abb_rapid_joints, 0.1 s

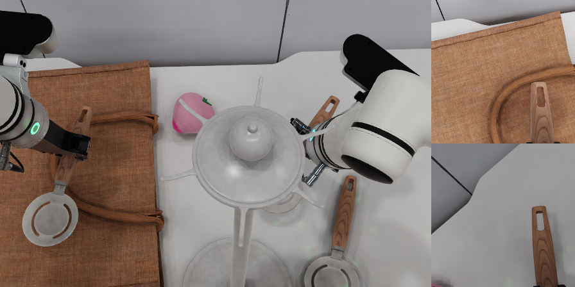R joints 63 111 -126 -57 32 65 99, 480 -81 73, 43 2 -90, -57 -77 -29, 21. L joints -78 -72 13 -55 -142 30 183, 480 242 105, 26 -11 -96, -25 -97 5, 23. Camera 112 71 774, 48 -3 -88, -7 -100 0
T_ROB_R: MoveAbsJ [63.5,111.0,-125.7,-56.8,31.9,64.8,98.6], vmax, fine, tool0;
T_ROB_R: g_MoveTo 20.6;
T_ROB_L: MoveAbsJ [-78.3,-72.1,13.0,-55.0,-142.2,30.4,183.1], vmax, fine, tool0;
T_ROB_L: g_MoveTo 23.1;

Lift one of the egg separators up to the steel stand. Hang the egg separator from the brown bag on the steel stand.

T_ROB_R: MoveAbsJ [54.6,107.3,-130.6,-69.8,25.3,60.7,99.0], vmax, fine, tool0;
T_ROB_R: g_MoveTo 0.0;
T_ROB_L: MoveAbsJ [-70.6,-63.4,4.6,-66.1,-142.5,22.9,194.3], vmax, fine, tool0;
T_ROB_L: g_MoveTo 0.0;
